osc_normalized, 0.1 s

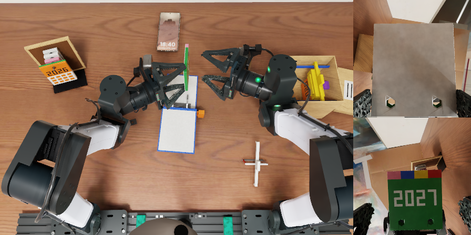R 381 -56 214, 46 88 -13, -16 -7 -99, 93. L 349 8 214, 44 -90 -1, 16 7 98, 79. Camera 3 20 883, 34 0 -94, 0 -100 0

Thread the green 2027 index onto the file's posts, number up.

[0.020, 0.029, 0.013, 0.000, -0.005, 0.005, -1.00, 0.000, 0.000, 0.000, 0.000, 0.000, 0.000, 0.18]
